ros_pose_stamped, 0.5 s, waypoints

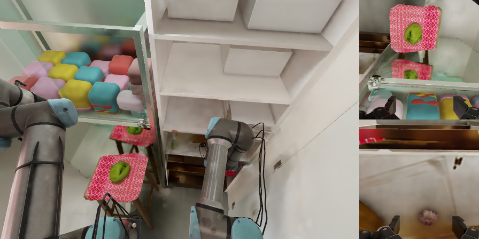R 681 -263 -317, 50 -5 -86, 10 100 0, 81. L 379 471 402, 44 -1 -90, 2 100 0, 87. Camera -52 6 917, 64 -1 -77, 1 -100 2
right_pose: {position: {x: 0.6811, y: -0.2630, z: -0.3172}, orientation: {x: 0.046, y: 0.964, z: -0.014, w: 0.261}}
right_gripper: {position: 0.0809}
left_pose: {position: {x: 0.3791, y: 0.4709, z: 0.4022}, orientation: {x: 0.010, y: 0.974, z: -0.002, w: 0.228}}
left_gripper: {position: 0.0870}

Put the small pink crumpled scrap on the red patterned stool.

right_pose: {position: {x: 0.6820, y: -0.2621, z: -0.3201}, orientation: {x: 0.046, y: 0.964, z: -0.013, w: 0.260}}
right_gripper: {position: 0.0768}
left_gripper: {position: 0.0871}
